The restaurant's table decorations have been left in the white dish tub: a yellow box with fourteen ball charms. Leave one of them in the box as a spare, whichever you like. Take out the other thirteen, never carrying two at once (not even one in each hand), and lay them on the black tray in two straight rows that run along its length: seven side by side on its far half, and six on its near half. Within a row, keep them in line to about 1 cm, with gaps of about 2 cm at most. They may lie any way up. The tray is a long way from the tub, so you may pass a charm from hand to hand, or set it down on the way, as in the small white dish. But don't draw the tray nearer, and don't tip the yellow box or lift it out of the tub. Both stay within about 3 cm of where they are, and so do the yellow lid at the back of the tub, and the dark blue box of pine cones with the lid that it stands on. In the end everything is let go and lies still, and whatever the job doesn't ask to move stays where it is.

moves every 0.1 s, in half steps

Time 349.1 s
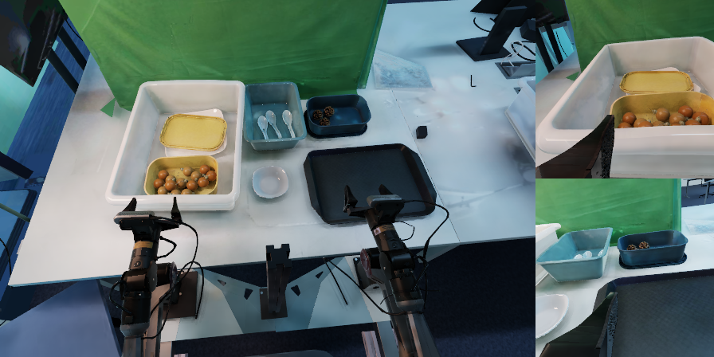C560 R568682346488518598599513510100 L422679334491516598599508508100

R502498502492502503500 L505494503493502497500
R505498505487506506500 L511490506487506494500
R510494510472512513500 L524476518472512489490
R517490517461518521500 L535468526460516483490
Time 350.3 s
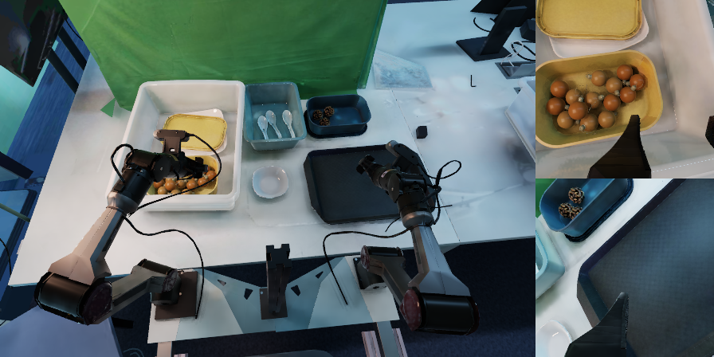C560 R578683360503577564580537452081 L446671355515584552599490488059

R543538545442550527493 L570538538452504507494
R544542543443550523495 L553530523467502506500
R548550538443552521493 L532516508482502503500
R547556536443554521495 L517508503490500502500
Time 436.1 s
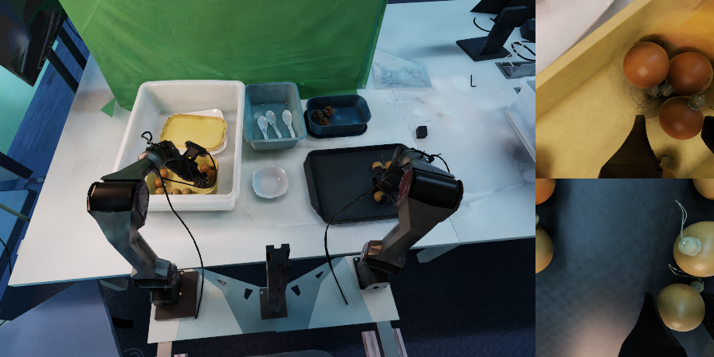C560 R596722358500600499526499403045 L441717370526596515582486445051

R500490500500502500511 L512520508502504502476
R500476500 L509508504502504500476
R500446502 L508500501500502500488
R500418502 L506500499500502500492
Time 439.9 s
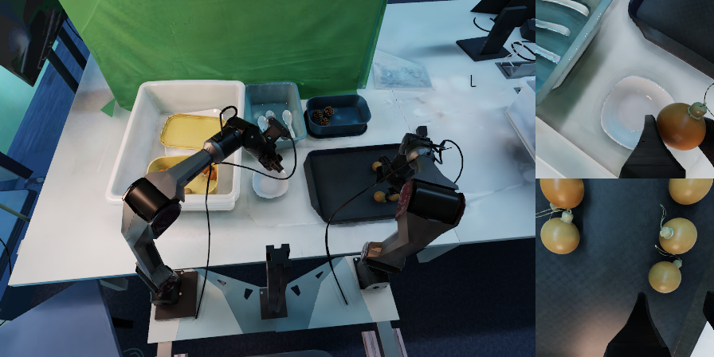C560 R596708359499600500525500403051 L508686368536591522561495421036

L653574504508504499490
L653574504508504499490
L653574502508504497490
L649582501506506497490
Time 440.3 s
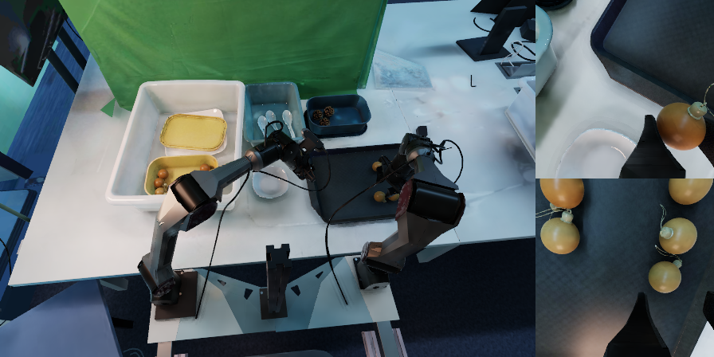C560 R596708359499600500525500403051 L533698368537590523558497419036

L644588500506506497490
L616602499506504497490
L589614496
L551594499
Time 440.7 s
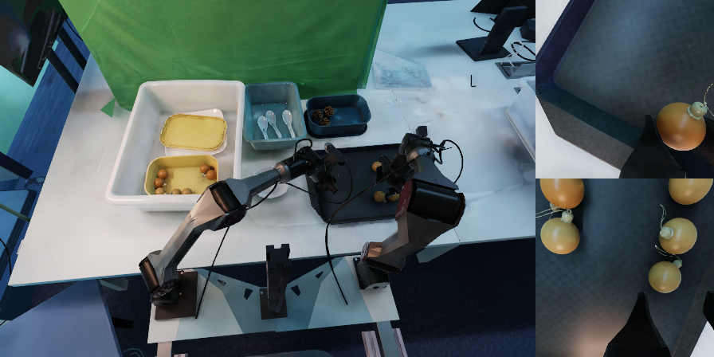C560 R596708359499600500525500403051 L549712367539589523556497417036

L529568503
L517534505506500497517
L513516504506500497517
L508512501504500499510
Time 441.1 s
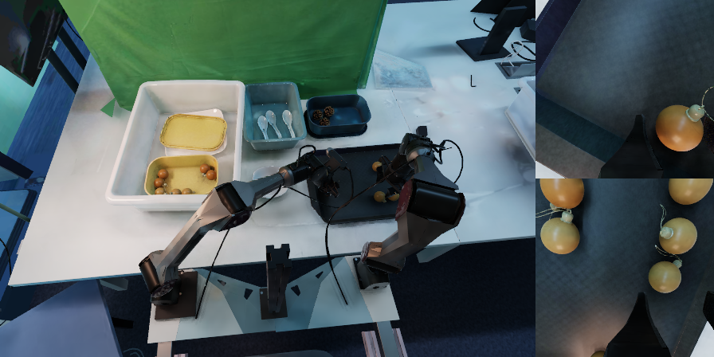C560 R596708359499600500525500403051 L552719367539589524556497417051

L506514499
L506514497
L506514497
L499488494
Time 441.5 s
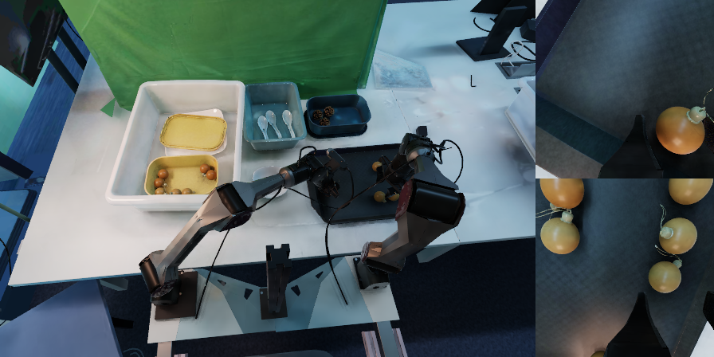C560 R596708359499600500525500403051 L552720367539589525556498417051

L492460491
L457418490498492500500
L424380487496482501500
L382380491492470501500
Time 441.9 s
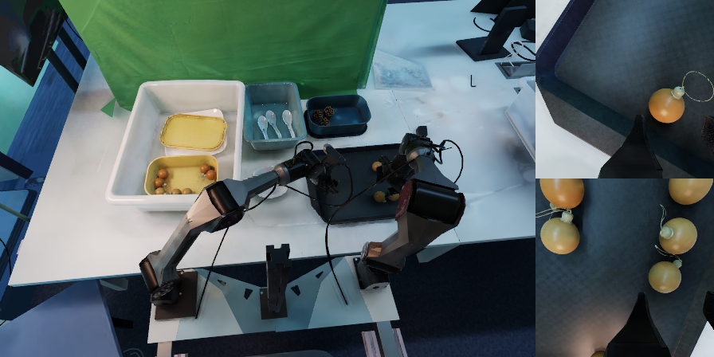C560 R596708359499600500525500403051 L548711365538589525558498419051

L355398498492462501500
L336420504491456504500
L330430505491456504500
R483500505 L332430503490456502500
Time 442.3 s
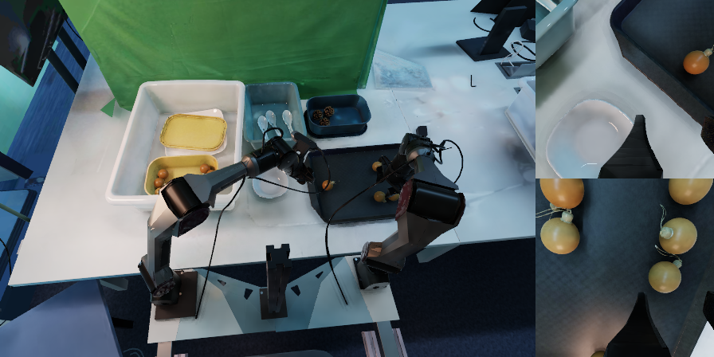C560 R596708359499600500525500403051 L522693365531591529577495436051

R465500508 L331430501490458502500
R424498518500500500505 L329434497488458502500
R391498526500498500505 L328440495489458504500
R368496533500500500507 L325454490488456502500
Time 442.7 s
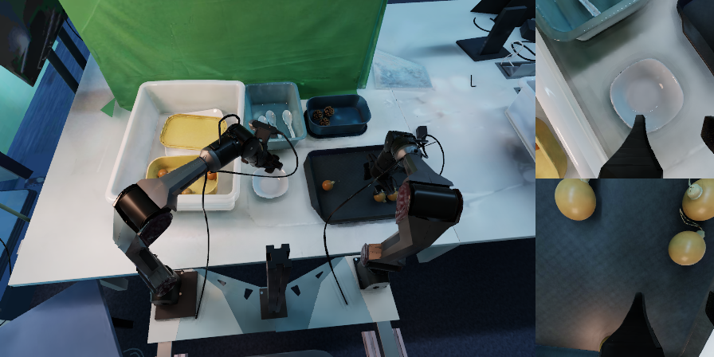C560 R583707362500600500526500403057 L494682366523592532590493456051

R358498532500500500505 L325464488488458502500
R359500530498502500507 L324478486488458502500
R363504527496502501505 L328486483486460503500
R394504520 L361492483488468500500
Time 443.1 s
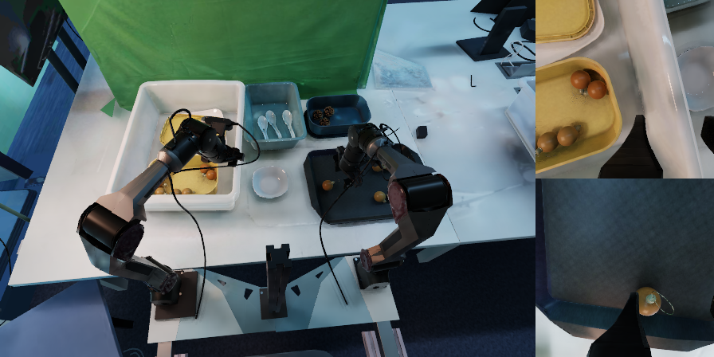C560 R560706368499600501526501403064 L466678365514594532598492480051

R423506512 L393496483490476500500
R458506504 L443498486494488499500
R482506499 L473500487
R493506495 L492500487
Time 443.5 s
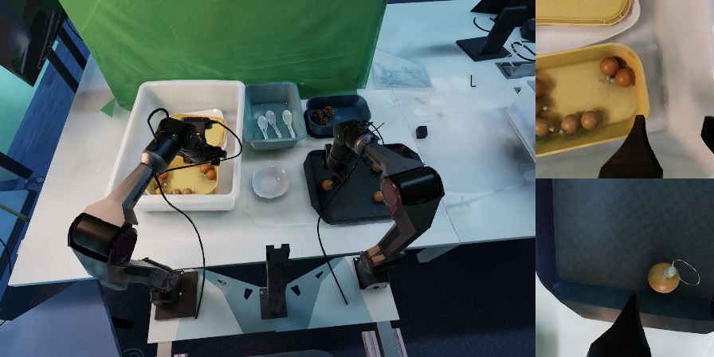C560 R553706370499600501525501403065 L456677365511594531599492489051

R497506494 L496500489
R497506494 L496498491
R497506494 L496498491
R497506496 L497498492
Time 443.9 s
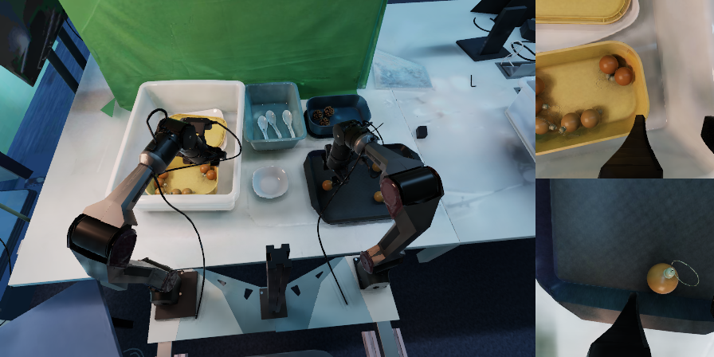C560 R553707370500600500525500403065 L456677364512595530599491488051

R497504496 L497500494
hold
hold
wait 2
R498518500 L488514512501494496500
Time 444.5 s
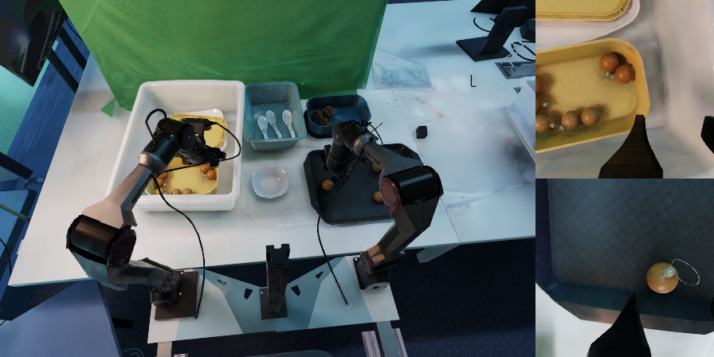C560 R553707369500600499525499403065 L456677363512595529599491489051

R496536501 L478528522501488494500
R494564503 L456560549505474485500
R495586505 L444588569508464476500
R497576505504500501492 L439614578507458472500
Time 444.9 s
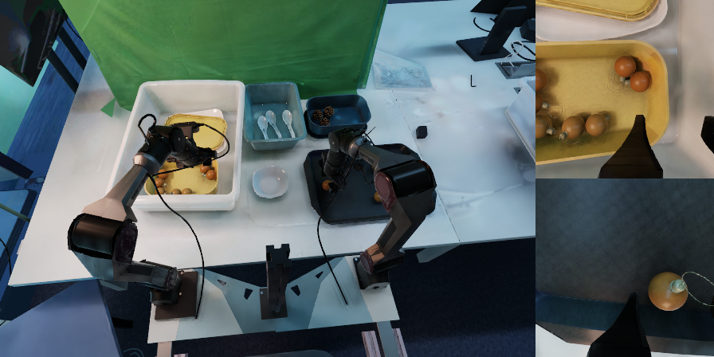C560 R552715369501600497526497403065 L449685368514594532599484501051

R497556505504500501492 L441628578507456472500
R497528507504500501466 L456606561509468480500
R499514504504500501470 L470582546508478486500
R498506502504500501484 L485544529505490495500
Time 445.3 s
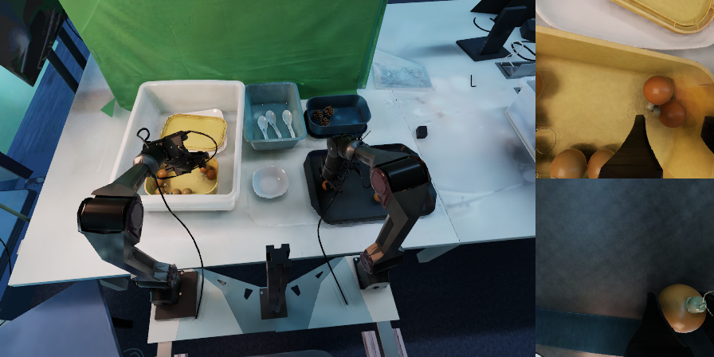C560 R552722369501600498526498403036 L441704377520591537593471521051

R500504502502500502492 L495522519
R502484502502500502492 L498510513
R505464503502500502492 L498506509
R540442521 L499506508
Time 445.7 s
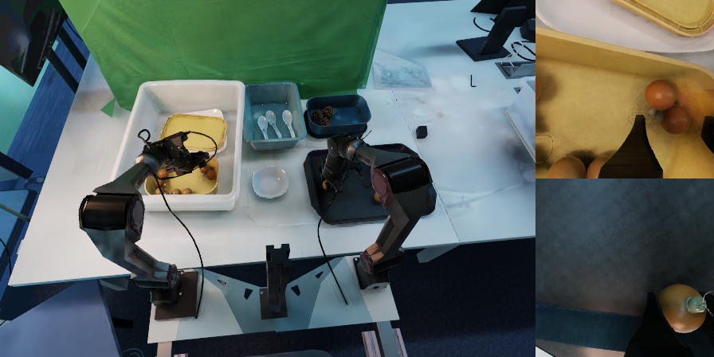C560 R552721369500600499526499403036 L441705378520590538593471521051

R574428539 L499506508
R612444559 L499506506
R632466565 L499504504
R637488568
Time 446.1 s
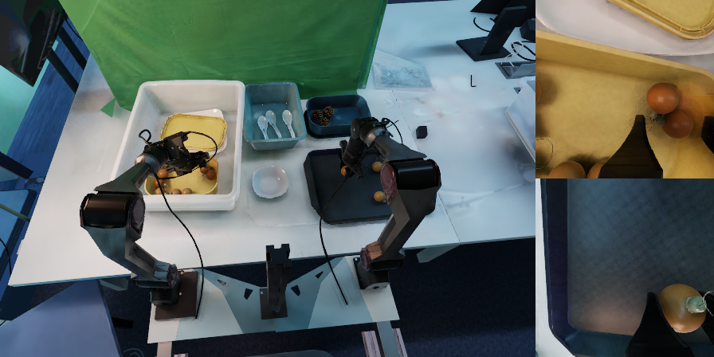C560 R571712379500600500525500403036 L440706379519590538593471522051

R636502566
R599518549
R563530531
R527522515
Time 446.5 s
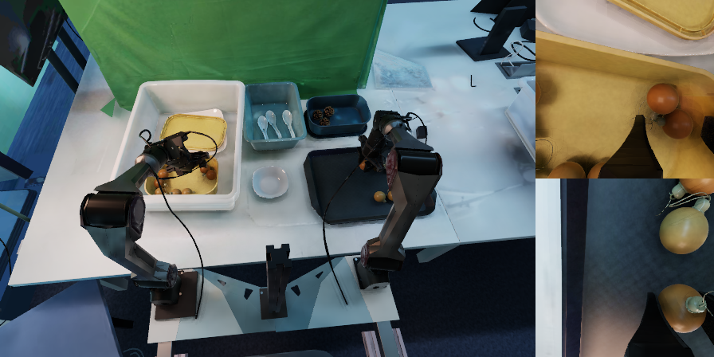C560 R586716386500600497526497404036 L440706379519590539593471522051

R510510512
R505498513506502501490
R503494514506502501490
R502496512506502501490
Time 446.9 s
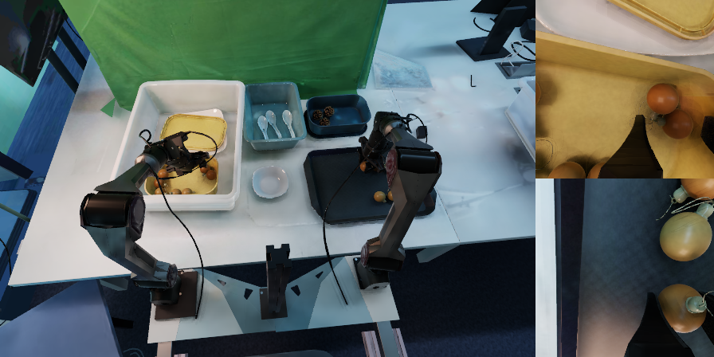C560 R587717386500600496527496404036 L440706379519590539593471521051

R502494512506502501490
R502496510
R501496506
R501496504
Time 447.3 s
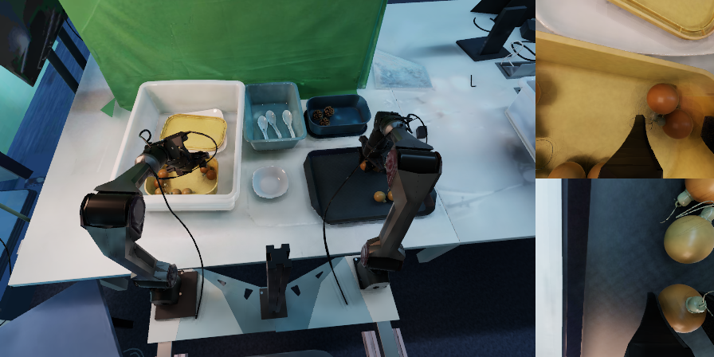C560 R587717387500600498526498404036 L440706379519590539593471521051

hold
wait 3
R501514496 L503516506499490494500
R501532492 L506534509496480489500
R500532490 L510556519495474487500
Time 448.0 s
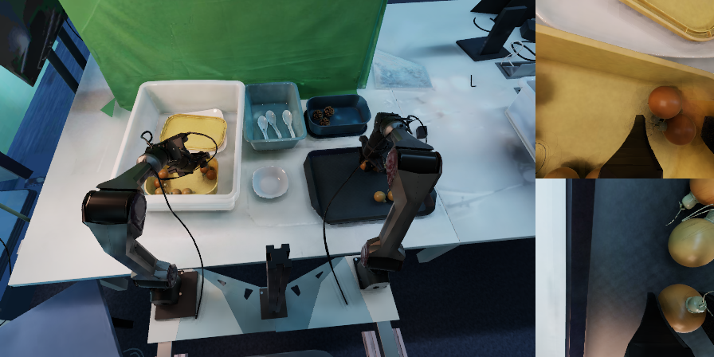C560 R588718387500600501526501403036 L441709380520590539591468527051

R500530488 L513570526494472487500
R498522490494500501517 L513558526497482492500
R498518490494500501517 L514542520499490496500
R498502488494500501511 L510518510502496498475
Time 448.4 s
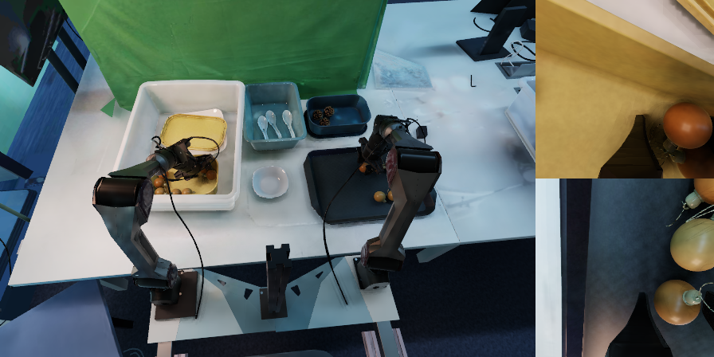C560 R588720387500600501526501403050 L442718383519590538587466536051

R498486488 L507506507502498498475
R500458490 L506502501500500498489
R501430492 L506500499500502500492
R498430490 L501480492500502500492
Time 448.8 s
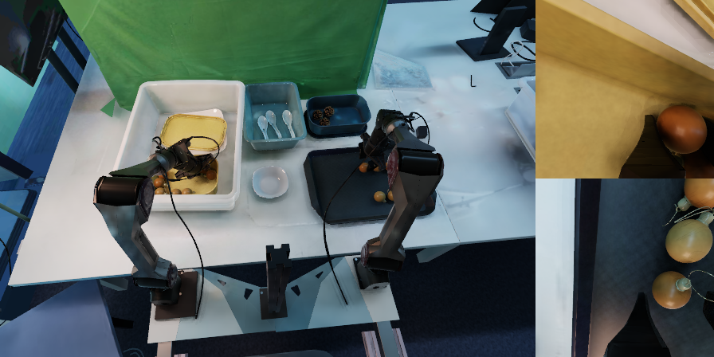C560 R588715388500600502525501403051 L442719384520590539586465537036

R498444488496500501500 L497460484498502500492
R497472486 L493422471500506502490
R499490486 L487390462500510502490
R500498488 L486380466508534509490
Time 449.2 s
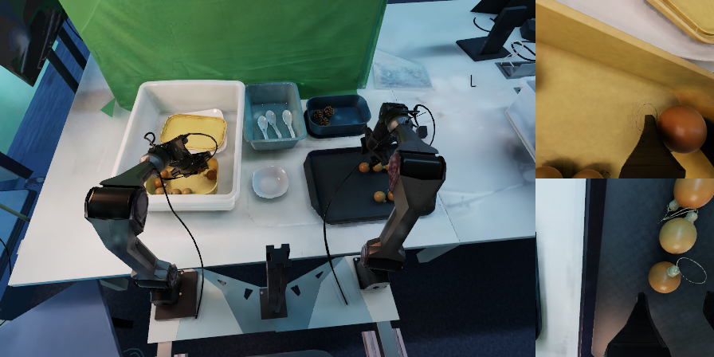C560 R588707388500600502526502403051 L442708380521590538588465533036

R500500490 L486382470515558514490
R498500490 L493388475518576519490
R498500490 L500388478520582519490
R499500492 L502400479517574517490
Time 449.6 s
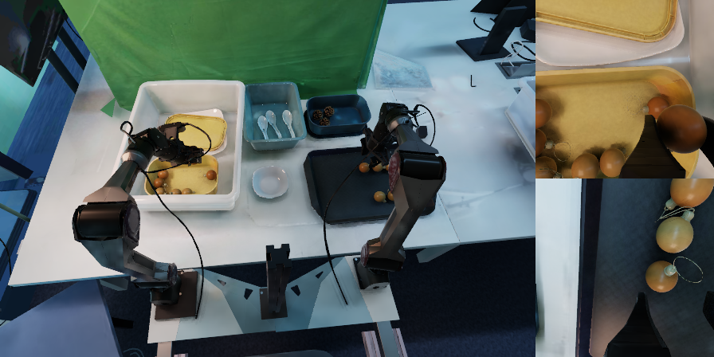C560 R588707387500600501525501403051 L440691377528589537596472493036

R499500496 L503412481515564514490
L503442485508540509490
L502466489505520503490
L501480494502506500490
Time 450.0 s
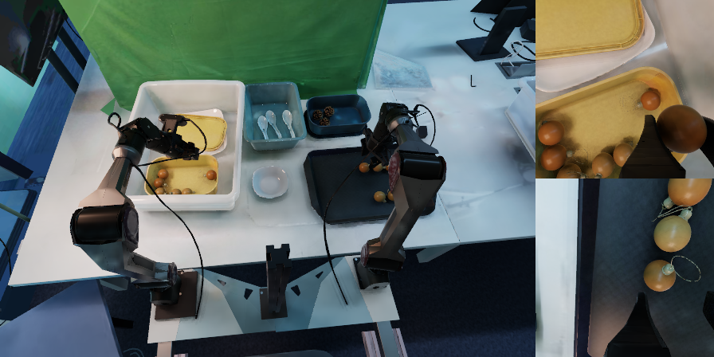C560 R588707387500600500525500403051 L440684375532588534593477471036

L499484496
L501484496
L501484496
L499486496
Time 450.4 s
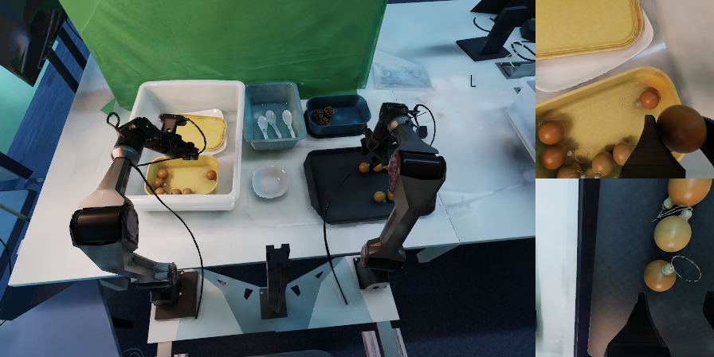C560 R588707387500600500525500403051 L440683375533588534593477470036

L500490498
L500494500
hold
hold
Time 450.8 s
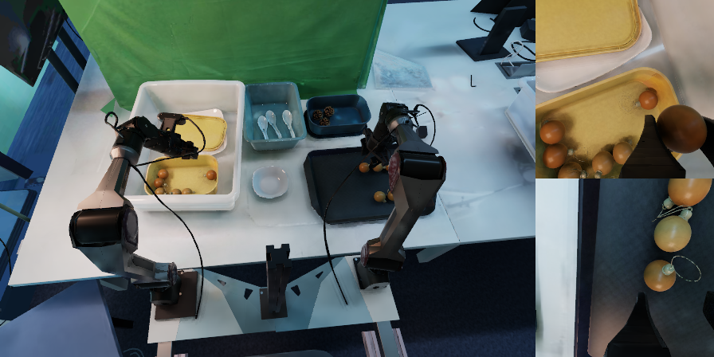C560 R588707387500600500525500403051 L440682375533588534593477470036

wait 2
L524494498500504502490
L546488496502508502490
L592480493503514504490
L626474491505520505490
